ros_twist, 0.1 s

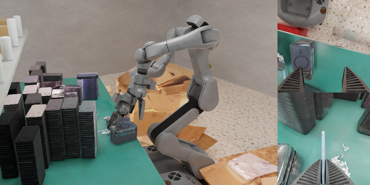R 635 132 47, 61 16 -78, 25 -97 0, 7. L 522 293 184, 17 3 -98, -21 98 0, 96. Camera 1012 1684 855, -32 -88 -34, -94 34 0

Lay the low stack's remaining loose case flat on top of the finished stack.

right_twist: {linear: {x: 0.018, y: 0.009, z: -0.029}, angular: {x: 0.00, y: 0.04, z: -0.01}}
right_gripper: {position: 0.000}
left_twist: {linear: {x: 0.001, y: -0.002, z: -0.004}, angular: {x: 0.00, y: 0.00, z: 0.00}}
left_gripper: {position: 0.096}
